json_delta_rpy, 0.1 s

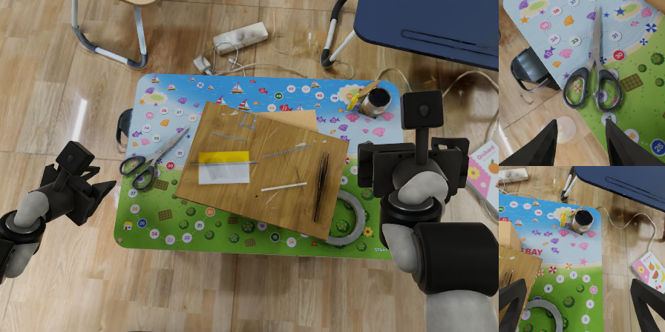R 577 -289 240, 71 -14 -69, 2 -98 21, 89. L 552 221 81, 58 -37 -73, -59 -81 -6, 41. Base. Camera 379 -70 732, 31 1 -95, 4 -100 0

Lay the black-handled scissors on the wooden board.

{"right": {"position": {"x": -0.2, "y": -1.2, "z": -0.3}, "rotation": {"roll": -0.1, "pitch": 0.1, "yaw": -0.1}}, "left": {"position": {"x": -0.8, "y": -1.2, "z": -4.1}, "rotation": {"roll": -0.6, "pitch": 0.3, "yaw": -0.9}}}
